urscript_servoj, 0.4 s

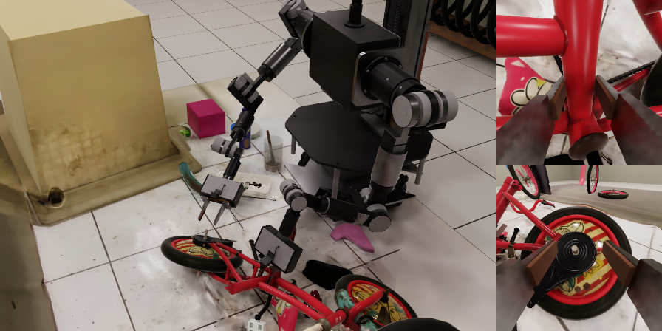R joints 148 -108 -159 -38 30 18 19, 613 177 186, 63 66 -40, 72 -69 0, 53. L joints -94 -95 102 -112 13 94 -34, 516 474 140, 40 9 -91, 41 -91 9, 31. Camera 952 1539 1373, -28 -78 -56, -94 34 0
servoj([2.5898, -1.8764, -2.7686, -0.6606, 0.5306, 0.3137, 0.3304]) # right
rq_move(71) # right
servoj([-1.6381, -1.6526, 1.7830, -1.9515, 0.2334, 1.6369, -0.5884]) # left
rq_move(148) # left

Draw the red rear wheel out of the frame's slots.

servoj([2.5707, -1.9426, -2.7131, -0.5096, 0.6435, 0.2368, 0.1582]) # right
rq_move(154) # right
servoj([-1.6381, -1.6536, 1.7837, -1.9514, 0.2355, 1.6386, -0.5884]) # left
rq_move(162) # left
